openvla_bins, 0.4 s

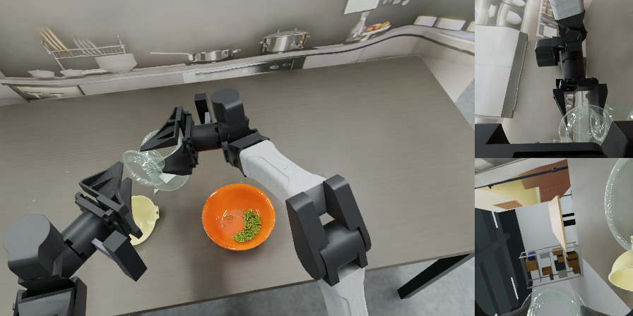R -177 2 725, -99 13 7, 14 69 71, 59. L -207 31 627, 55 -64 53, 12 69 71, 39. Camera 824, 0 -58 -82

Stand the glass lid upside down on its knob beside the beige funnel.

128 128 127 129 128 128 63 128 128 128 128 128 128 137
